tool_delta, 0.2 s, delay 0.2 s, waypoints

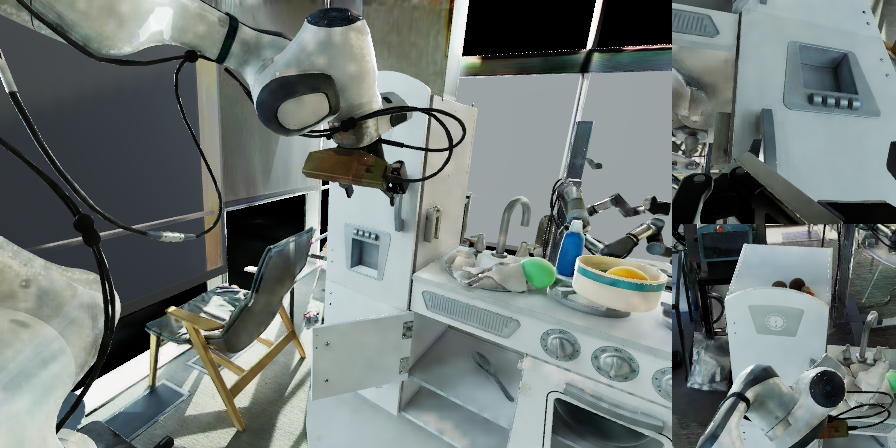R 77 113 660, 25 76 60, -89 -6 44, 90. Camera 282, 1 24 97, 100 -4 0

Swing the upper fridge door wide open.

R492467516512491504500
